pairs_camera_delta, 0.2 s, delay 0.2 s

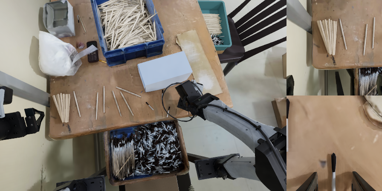R 218 34 768, 12 -3 99, 95 30 -11, 39. L -360 66 467, -6 -16 99, 99 -15 3, 98. Camera 760, 0 -29 -96

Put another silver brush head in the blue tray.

R: position x=+2 y=+4 z=+2 rotation rx=-0.6 ry=-0.3 rz=+0.1 grip=-12 | L: position x=+0 y=+0 z=+0
